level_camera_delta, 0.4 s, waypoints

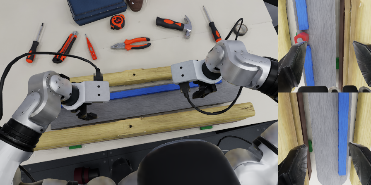R 152 512 180, -18 98 -5, -13 3 99, 56. L -123 514 126, 33 95 2, 12 -2 -99, 61. Camera 682, 0 95 30, 100 0 0

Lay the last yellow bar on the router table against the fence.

R511565604505500499499 L562527611506499483501
